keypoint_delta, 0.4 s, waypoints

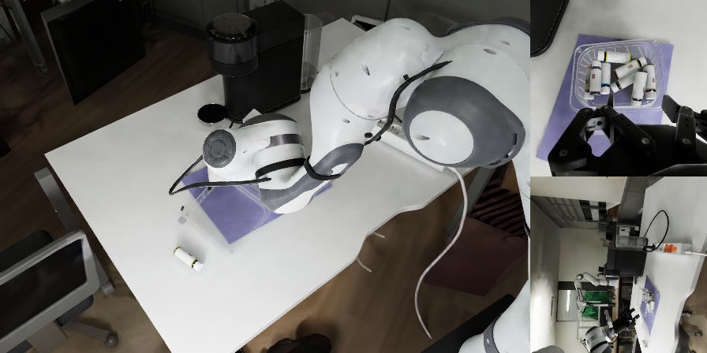R 13 855 736, 28 81 52, 72 18 -67, 72. Camera 959, 0 76 65, 100 0 0

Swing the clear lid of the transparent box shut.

R537501430438446538440519541
